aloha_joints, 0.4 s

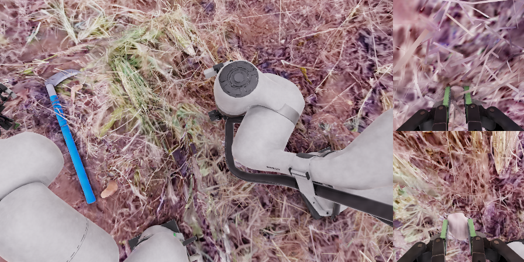R joints 14 -22 30 -156 5 133 42, 292 -81 180, 5 -12 -99, -5 -99 12, 32. L joints 18 51 12 -83 -11 131 93, 627 645 9, -4 0 -100, -85 -53 3, 23. Camera 143 103 933, 18 -8 -98, -41 -91 0
[0.321, 0.891, 0.206, -1.443, -0.184, 2.279, 1.623, 0.25, 0.239, -0.391, 0.518, -2.718, 0.085, 2.328, 0.734, 0.35]

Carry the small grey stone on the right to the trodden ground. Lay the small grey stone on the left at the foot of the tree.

[0.347, 0.917, 0.185, -1.399, -0.191, 2.294, 1.669, 0.52, 0.600, -0.465, 0.535, -2.859, 0.243, 2.386, 0.322, 0.00]
